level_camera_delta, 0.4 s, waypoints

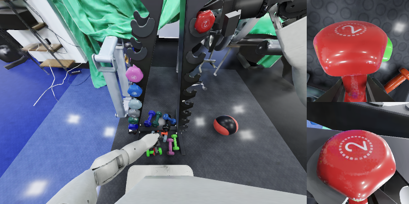R 154 96 416, -85 28 44, -32 -95 -2, 29. L 9 1049 185, -4 98 -18, -96 -9 -27, 29. Base. Camera 1161, 0 82 57, 100 0 0

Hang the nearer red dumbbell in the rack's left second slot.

R500500500500500500471 L499474497500500499471 B500500500
